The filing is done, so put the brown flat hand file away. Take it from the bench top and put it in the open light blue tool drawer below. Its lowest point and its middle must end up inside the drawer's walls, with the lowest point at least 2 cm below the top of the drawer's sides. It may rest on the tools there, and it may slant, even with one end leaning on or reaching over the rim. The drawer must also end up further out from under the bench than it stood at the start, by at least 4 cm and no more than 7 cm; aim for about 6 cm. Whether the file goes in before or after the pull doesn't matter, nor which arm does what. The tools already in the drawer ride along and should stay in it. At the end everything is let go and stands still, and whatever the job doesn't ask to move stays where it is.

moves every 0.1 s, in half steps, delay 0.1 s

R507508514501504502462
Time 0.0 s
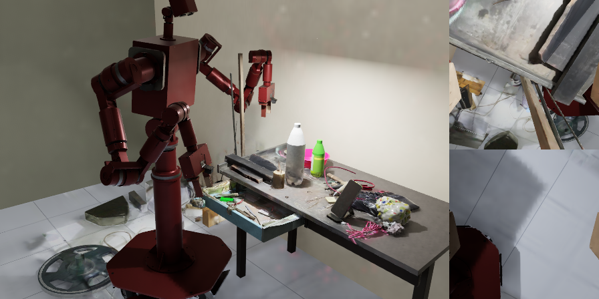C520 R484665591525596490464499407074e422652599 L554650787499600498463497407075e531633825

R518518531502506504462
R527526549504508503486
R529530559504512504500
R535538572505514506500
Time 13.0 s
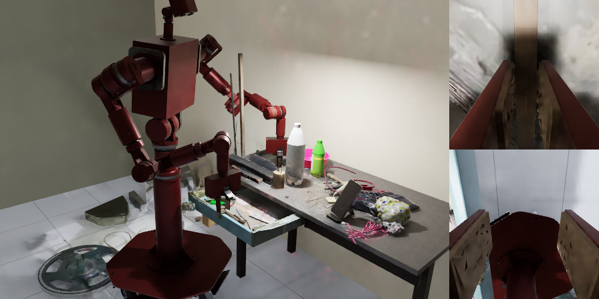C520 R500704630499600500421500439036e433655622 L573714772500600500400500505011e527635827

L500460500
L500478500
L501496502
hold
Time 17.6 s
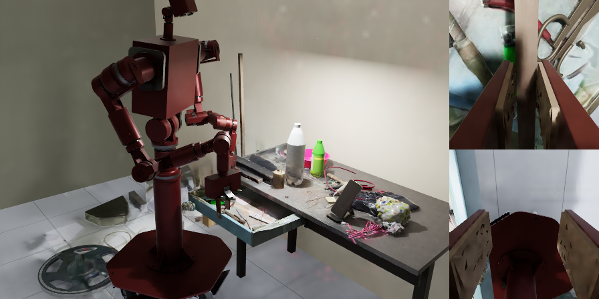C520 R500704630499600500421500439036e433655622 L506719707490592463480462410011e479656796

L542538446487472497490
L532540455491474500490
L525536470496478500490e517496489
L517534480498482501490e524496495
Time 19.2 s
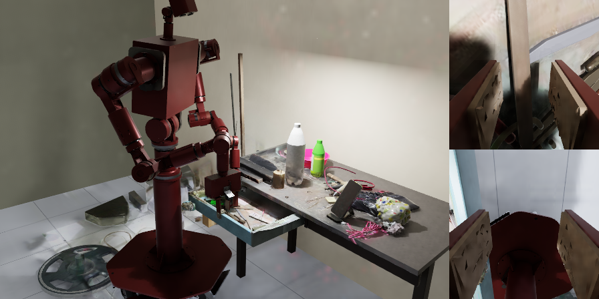C520 R500704630499600500421500439036e433655622 L514733696501590455503455411025e483655792

hold
hold
L500480500496498497500
L499460498496498496500
L496436497493498495500
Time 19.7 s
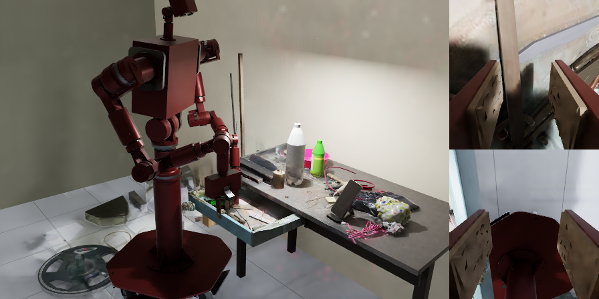C520 R500704630499600500421500439036e433655622 L515728695503588453503453412025e483655794

L495412494488496495500e498506532
L495408494488496495500e506504530
L499412494488498495500
L498434496492498497500
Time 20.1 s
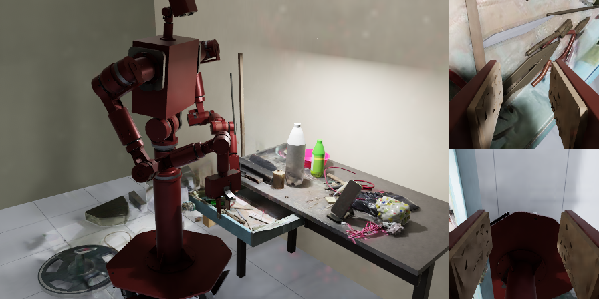C520 R500704630499600500421500439036e433655622 L514709694508584446503446416025e482656798

L499452498495498498500
L499474498
L500494500e510500506
Le512500505
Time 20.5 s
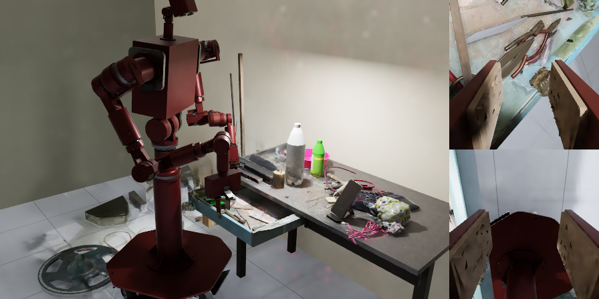C520 R500704630499600500421500439036e433655622 L513703694509582444504444417025e481656799

hold
hold
hold
hold
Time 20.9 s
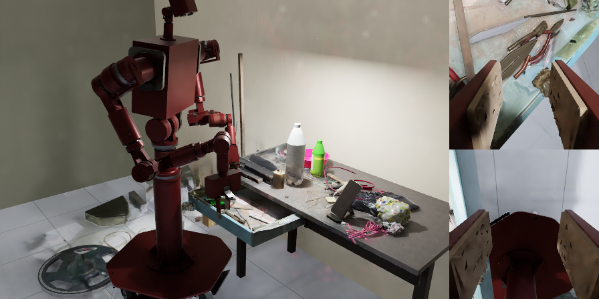C520 R500704630499600500421500439036e433655622 L513703694509583444504444417025e482656799

hold
hold
hold
hold
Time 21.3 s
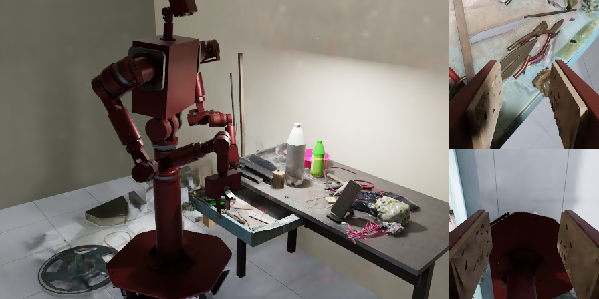C520 R500704630499600500421500439036e433655622 L513703694509583444504444417025e482656799

hold
hold
hold
hold
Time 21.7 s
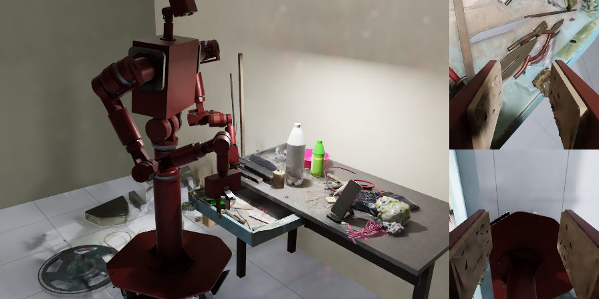C520 R500704630499600500421500439036e433655622 L513703694509583444504444417025e482656799

hold
hold
hold
hold
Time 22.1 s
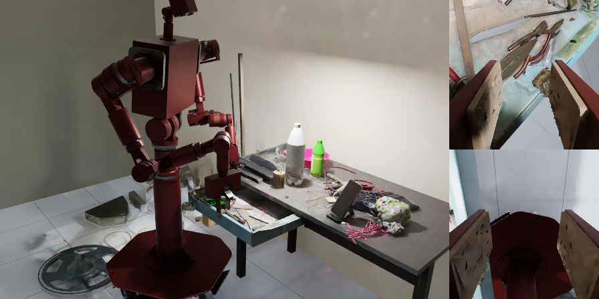C520 R500704630499600500421500439036e433655622 L513703694509583444504444417025e482656799

done
